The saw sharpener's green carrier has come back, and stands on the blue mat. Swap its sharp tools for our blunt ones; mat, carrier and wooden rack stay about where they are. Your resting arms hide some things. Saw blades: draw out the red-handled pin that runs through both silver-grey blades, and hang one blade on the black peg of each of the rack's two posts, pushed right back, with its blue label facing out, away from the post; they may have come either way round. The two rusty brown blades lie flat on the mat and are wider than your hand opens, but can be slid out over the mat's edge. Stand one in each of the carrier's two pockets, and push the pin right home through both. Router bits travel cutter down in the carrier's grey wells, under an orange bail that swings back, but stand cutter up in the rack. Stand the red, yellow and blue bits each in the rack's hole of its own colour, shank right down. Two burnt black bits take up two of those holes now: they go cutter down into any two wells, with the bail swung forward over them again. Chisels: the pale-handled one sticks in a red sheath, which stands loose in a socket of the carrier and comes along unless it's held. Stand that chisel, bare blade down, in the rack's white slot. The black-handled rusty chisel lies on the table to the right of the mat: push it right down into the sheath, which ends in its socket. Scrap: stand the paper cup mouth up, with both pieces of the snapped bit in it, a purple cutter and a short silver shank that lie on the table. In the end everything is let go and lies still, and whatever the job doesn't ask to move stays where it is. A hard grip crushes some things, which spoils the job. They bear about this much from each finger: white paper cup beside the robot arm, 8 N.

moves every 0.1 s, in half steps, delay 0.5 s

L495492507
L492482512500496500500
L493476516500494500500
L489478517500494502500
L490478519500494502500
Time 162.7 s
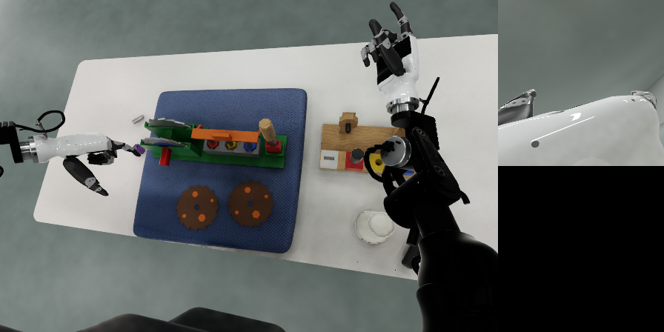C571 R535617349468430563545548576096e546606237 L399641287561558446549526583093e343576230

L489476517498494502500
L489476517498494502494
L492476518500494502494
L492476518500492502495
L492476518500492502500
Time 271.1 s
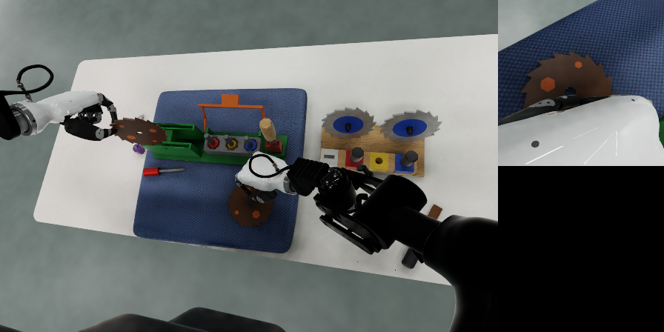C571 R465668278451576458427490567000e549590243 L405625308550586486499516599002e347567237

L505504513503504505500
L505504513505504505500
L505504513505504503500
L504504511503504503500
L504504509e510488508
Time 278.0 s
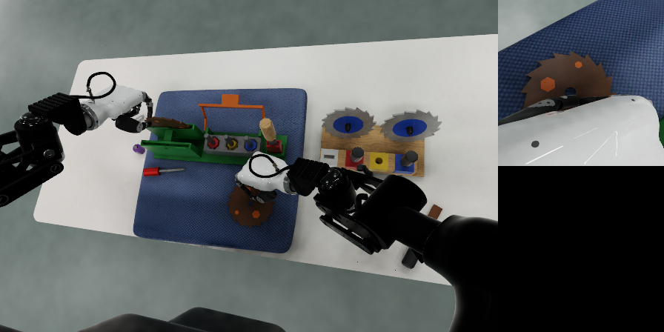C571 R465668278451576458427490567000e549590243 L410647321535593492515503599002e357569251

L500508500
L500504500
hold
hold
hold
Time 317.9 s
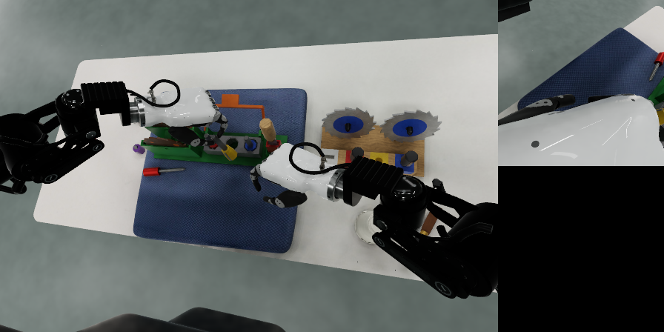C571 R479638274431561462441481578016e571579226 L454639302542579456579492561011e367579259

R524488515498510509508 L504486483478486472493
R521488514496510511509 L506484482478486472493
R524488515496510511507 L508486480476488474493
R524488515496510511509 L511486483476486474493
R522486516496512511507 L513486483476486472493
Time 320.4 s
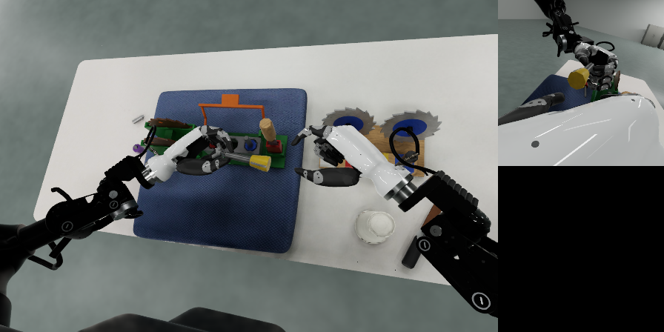C571 R496624287401510495493478597039e576588212 L466625291593470477526506596011e360608242

R490496502498506509500e496524491 L509496502494494491493
R490498502496506509500 L510498498492494491493
R490498502498506509500 L508498500492494491493
R490496502498506509500 L510496500492494491493
R490498502498504509500 L511496502494494493493
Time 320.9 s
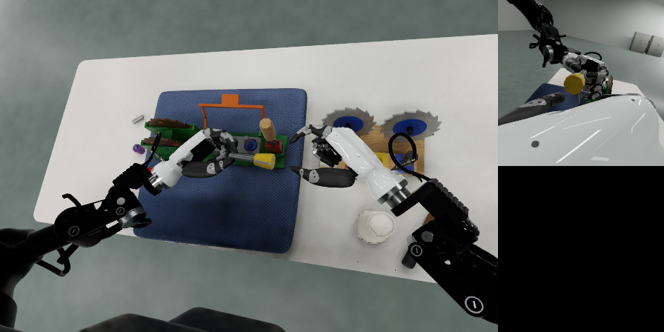C571 R494623288400503501500480598039e576590211 L468625291592463484522511597011e361612240

R494498501 L506496499497498495493
L502496500
L500494500
L500494502
L500494502
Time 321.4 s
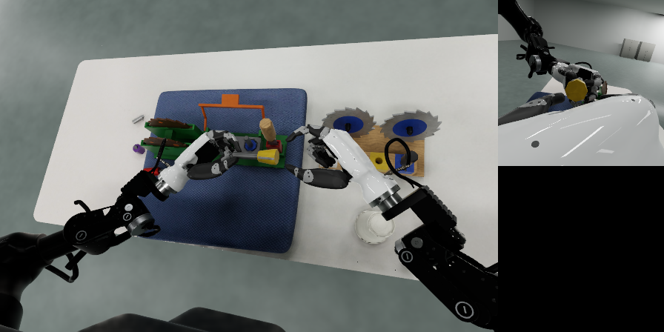C571 R492623289400496506507483598039e575594210 L470626291590457492517516597011e363615239

hold
hold
hold
R488502501500502498500
R479504498499504496500
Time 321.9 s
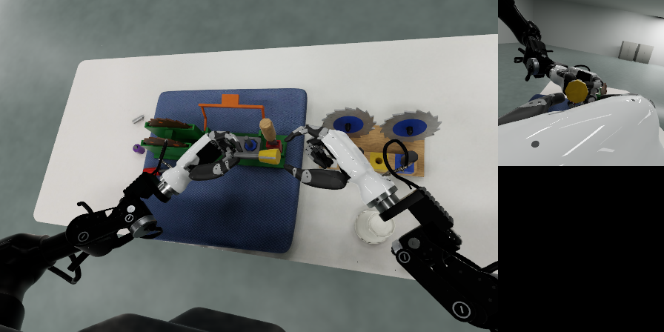C571 R492623289400495506507483598039e575595210 L470626291589455493517517597011e364616238

R474502493
R485500495
R487500497
R485500499
R481498498
R482498500
R484498499
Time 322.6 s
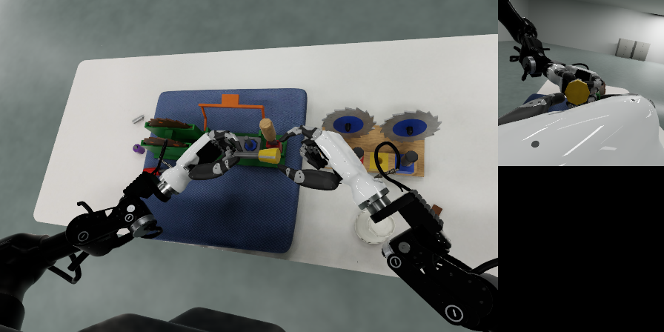C571 R489623289400496509509483598039e574596211 L470625292589455492517517597011e364616238

R489498498
R493498497500500500460
R495500497500500500460
R498502498500500500480
R498502498500500498480
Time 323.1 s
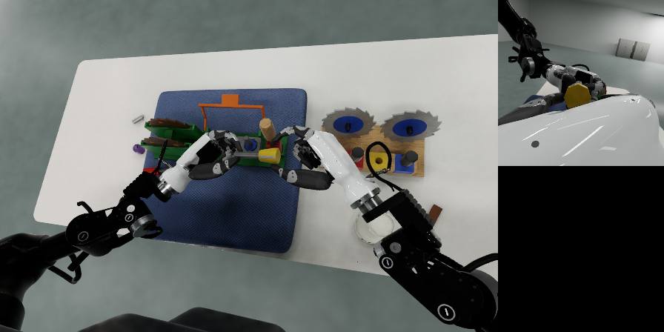C571 R486623289400496509509483598039e573597212 L470625291589455492517517597011e364616238

R498500498500500498481
hold
hold
hold
L502502498500500500528
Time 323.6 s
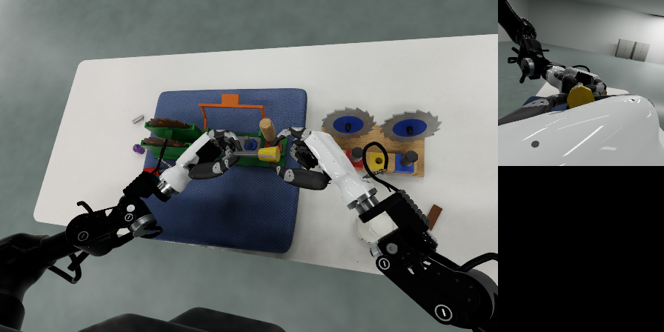C571 R485623289401496509510483598024e573598212 L470625292589455493516517597011e364616238

L502502498500500500528
L500500500500500500516
L497502503
L497502503
L497502503
hold
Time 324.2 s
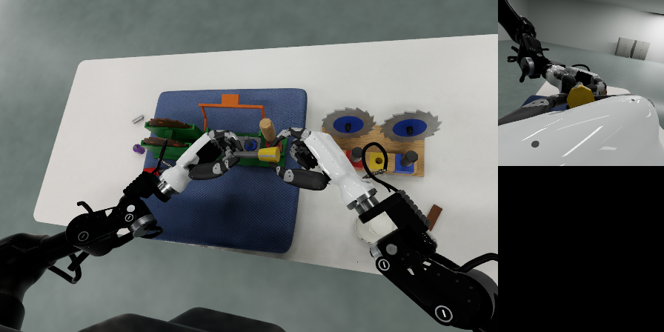C571 R485623289400497509510483598024e573597212 L470625291589455492517517597021e364616238

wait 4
R516494501
R531486500
R547482490501496485490
R557482478502494469490
R563482480504494460490
R564484482502492461490
R563486487502492461490
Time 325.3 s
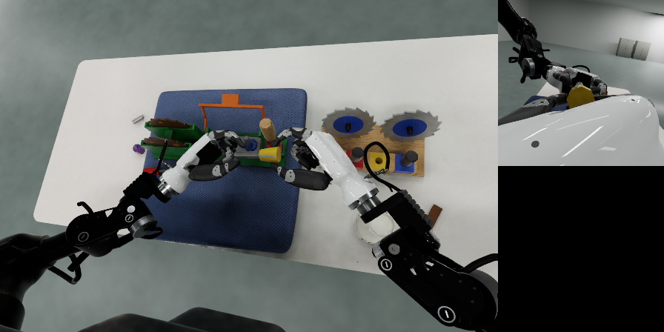C571 R486622289400497509509483598024e574595211 L470625291589455492517517597029e364616238

R563488487504494460490
R559494489504494462490
R558498492502492463490
R556504496502492463490
R560506501504494460490
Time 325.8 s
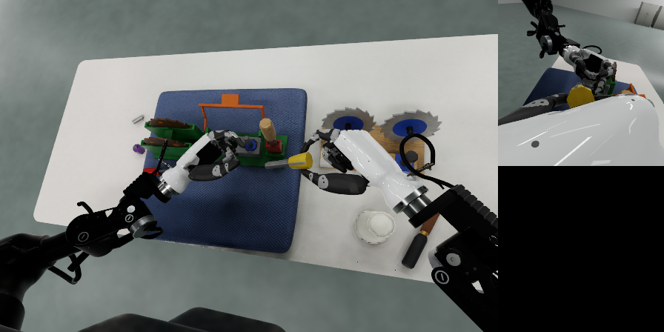C571 R500619284403525502497482598024e580579204 L470625291589455492517517597029e364616238

R556514504502494461490
R553518509502494463490
R552526513502492463490
R550532516502492463490
R543542519501494467490
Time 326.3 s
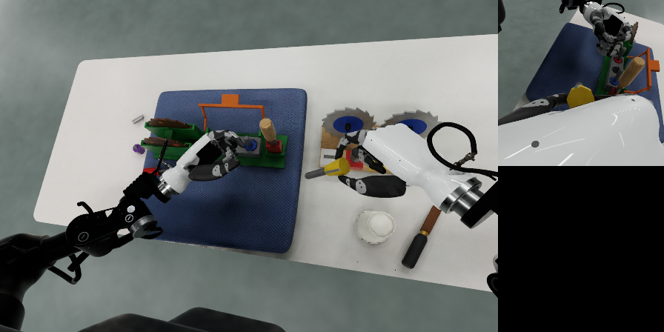C571 R514619281418557495483484597024e581567199 L470625291589455492517517597029e364616238

R540548522502494469490
R534552525500494471490
R528552527498494474490
R524556528499494478490
R520554528500496482490
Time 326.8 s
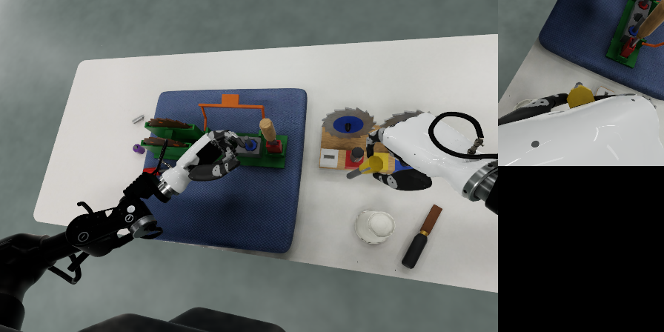C571 R528626283443582492472490595024e581565200 L470625291589455492517517597029e364616238

R512534518500498490490
R508528517501498494490
R510532518500498492490
R507534515498498492490
R504526511
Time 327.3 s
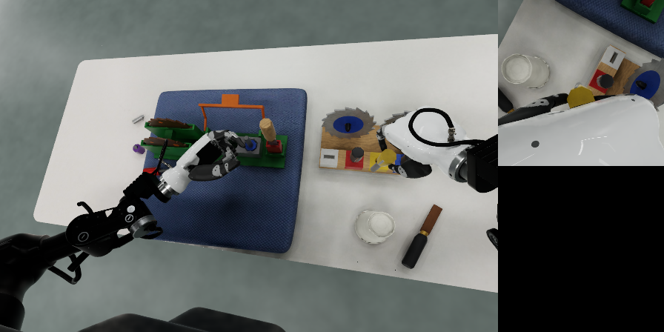C571 R537640290466593490465497594024e580570208 L470625291589455492517517597029e364616238

R504520511500498498490
R504520507499498496490
R503518505
R503514505
R505514505
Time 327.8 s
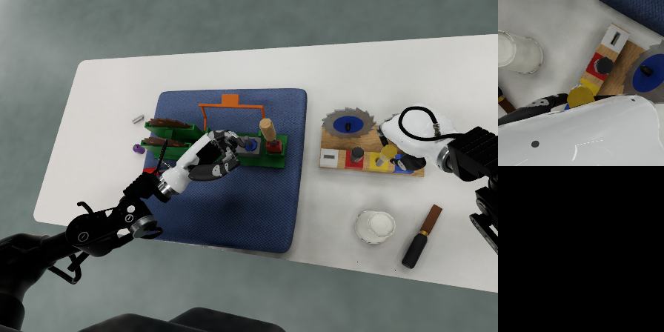C571 R540647295473596490464500593024e578574213 L470625291589455492517517597029e364616238

R503516503500500498490
R503518503
R502512502
R502506498
R502504498
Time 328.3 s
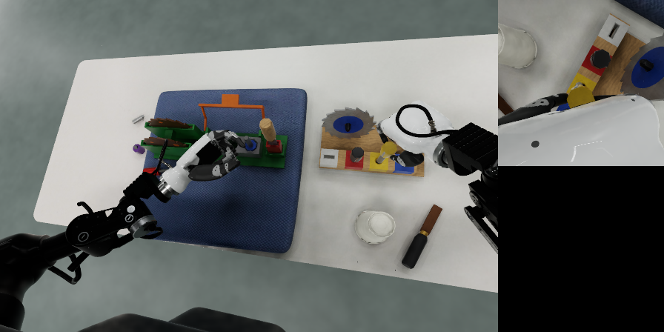C571 R541651297475596490463500593024e577575216 L470625291589455492517517597029e364616238

R502504498
R502504498
R500504498
R500504498
hold
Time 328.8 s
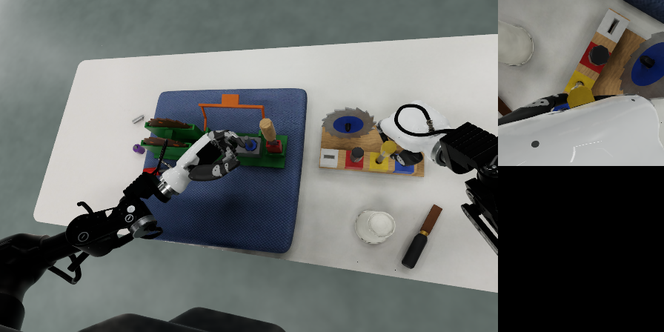C571 R541653298475596490463500593024e576577217 L470625291589455492517517597029e364616238

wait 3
R500508500502500500490
R502514500504500499490
R502512498
R500512498
R498512500
R500510500
R500510500
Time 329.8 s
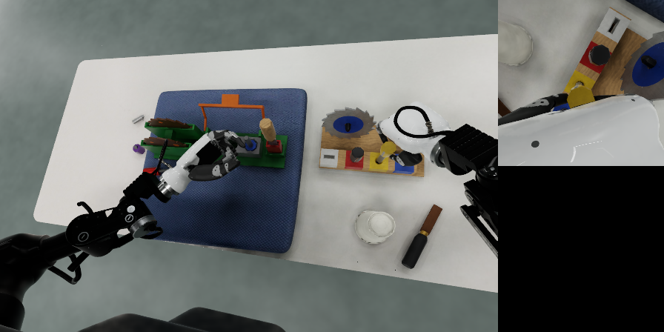C571 R542654298476597491463499593024e576577217 L470625291589455492517517597029e364616238

R500512500
R500510498
R500506498
hold
hold
